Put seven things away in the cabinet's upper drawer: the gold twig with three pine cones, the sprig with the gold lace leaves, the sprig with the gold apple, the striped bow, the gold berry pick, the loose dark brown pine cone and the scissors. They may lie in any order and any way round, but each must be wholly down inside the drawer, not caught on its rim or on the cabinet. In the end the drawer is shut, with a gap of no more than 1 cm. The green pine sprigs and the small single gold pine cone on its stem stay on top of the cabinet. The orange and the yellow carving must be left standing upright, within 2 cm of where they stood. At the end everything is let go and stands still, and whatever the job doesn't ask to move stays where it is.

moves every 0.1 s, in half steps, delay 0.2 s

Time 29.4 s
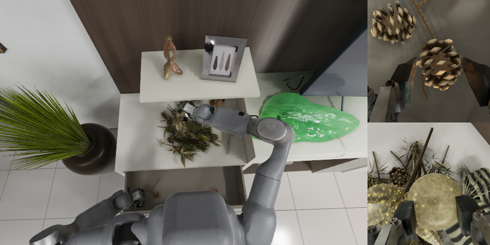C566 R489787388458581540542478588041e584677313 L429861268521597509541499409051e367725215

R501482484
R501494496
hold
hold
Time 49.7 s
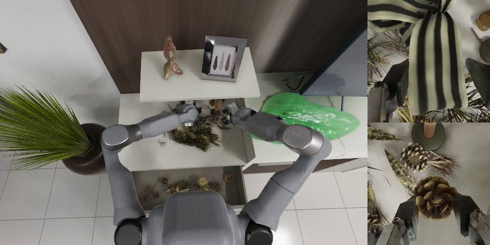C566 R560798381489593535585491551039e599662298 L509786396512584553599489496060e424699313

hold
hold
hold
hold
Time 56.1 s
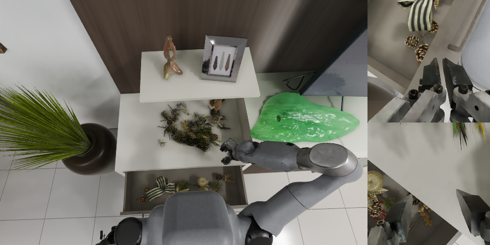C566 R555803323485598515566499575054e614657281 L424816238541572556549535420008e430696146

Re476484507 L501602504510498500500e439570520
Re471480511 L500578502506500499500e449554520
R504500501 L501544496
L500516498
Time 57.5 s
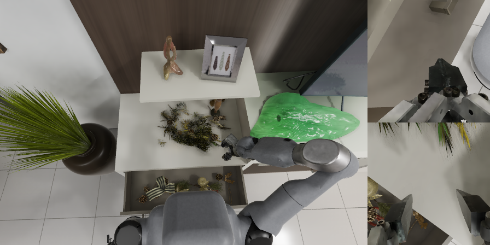C566 R557801328486598516568498573054e607652283 L422842237538564567550546427000e419716150

L500496551e431488529
L506496575
L502498594
L496488624e438532543
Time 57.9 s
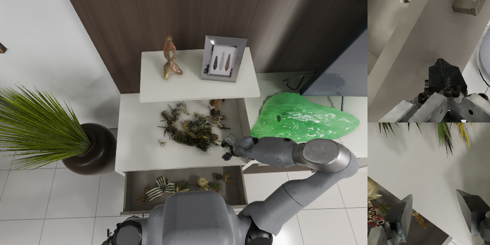C566 R557801328486598516568498573054e607652283 L421842244538564567550546427000e412715153

L496484634508500500500e438536547
L499486626
L501490616
L499490616
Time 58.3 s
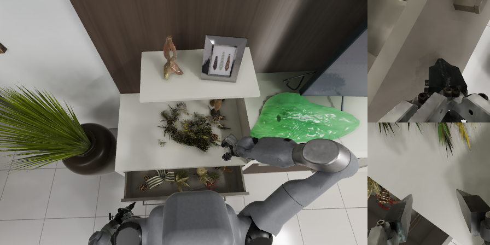C566 R557801328486598516568498573054e607652283 L419843266538565566550545426000e400722162

L499490618
L497490616
L496490611
L496490593
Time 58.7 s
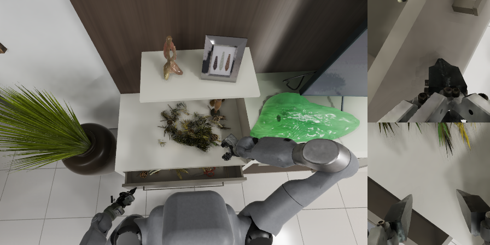C566 R557801328486598516568498573054e607652283 L419843287538565566550545426000e392732171

L497492575
L497496555
L497498544
L498496532
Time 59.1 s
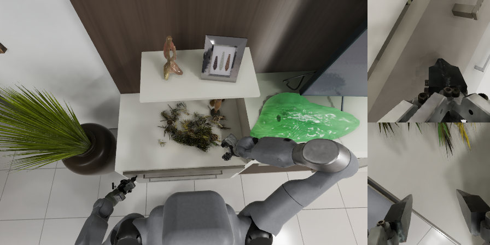C566 R557801328486598516568498573054e607652283 L418842304538564566550546427000e388740181

L497496524
L499498514
L498496512
L496494511
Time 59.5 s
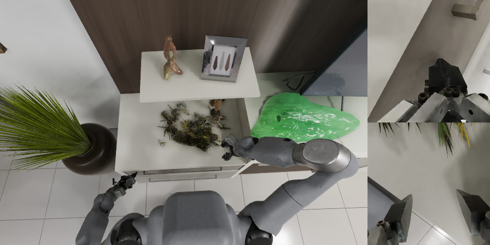C566 R557801328486598516568498573054e607652283 L418843309539564566549546426000e387743184

L496492511
L496492511
L496492511
L496492511
L496492511
L496492511
L496492511
L491482496502498500514
L485472483502498500511
L480460455502500500531
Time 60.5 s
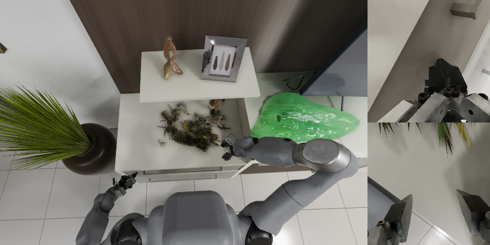C566 R557801328486598516568498573054e607652283 L418843309539565566550546426001e387742184

L476454434500500500525
L480464439498500500528
L486472456500500500517
L494484478500498500509
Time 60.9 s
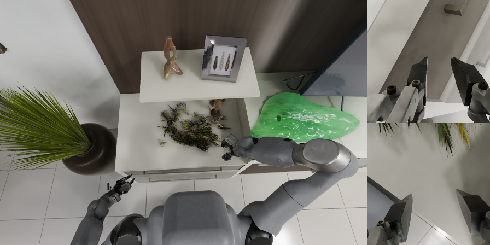C566 R557801328486598516568498573054e607652283 L414835300538564567550547427031e387733177

L498494491
hold
hold
hold
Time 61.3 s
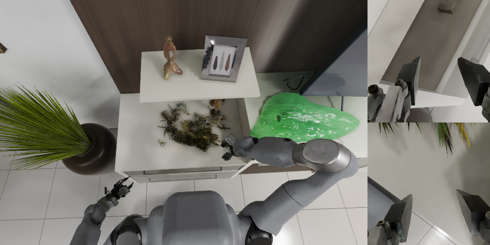C566 R557801328486598516568498573054e607652283 L412833296538564567550546427043e389729174

hold
hold
hold
hold
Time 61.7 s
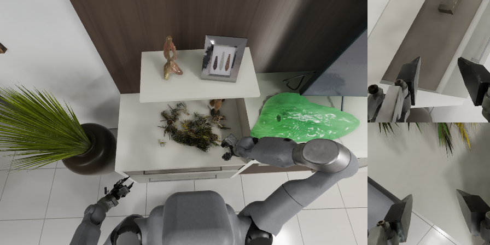C566 R557801328486598516568498573054e607652283 L412833296538564567550546427043e389729173

hold
hold
hold
hold
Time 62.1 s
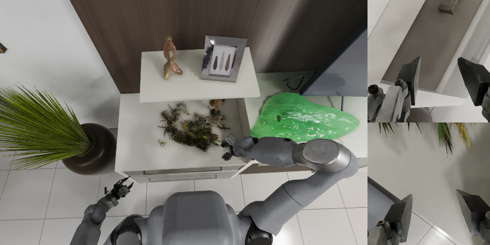C566 R557801328486598516568498573054e607652283 L412832296538564567550546427043e389729173

hold
hold
hold
hold
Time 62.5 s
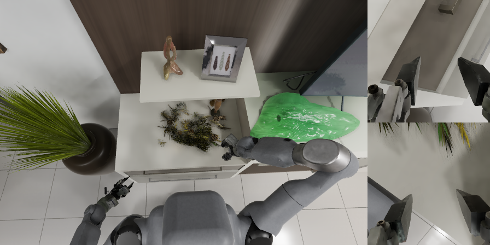C566 R557801328486598516568498573054e607652283 L412832296538564567550546427043e389729173

done
